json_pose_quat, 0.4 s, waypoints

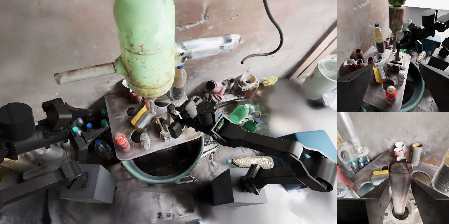R 249 -27 182, 56 73 -39, 78 -62 -5, 29. L 115 213 345, 55 -72 -43, -79 -61 1, 72. Camera -126 1 835, 50 -1 -87, 2 -100 2
{"right": {"position": [0.249, -0.027, 0.182], "rotation": [0.257, -0.757, -0.350, -0.489], "gripper": 0.029}, "left": {"position": [0.115, 0.213, 0.345], "rotation": [0.239, 0.760, -0.369, 0.479], "gripper": 0.072}}

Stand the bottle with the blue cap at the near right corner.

{"right": {"position": [0.248, -0.027, 0.180], "rotation": [0.255, -0.759, -0.351, -0.486], "gripper": 0.063}, "left": {"rotation": [0.239, 0.759, -0.369, 0.479]}}
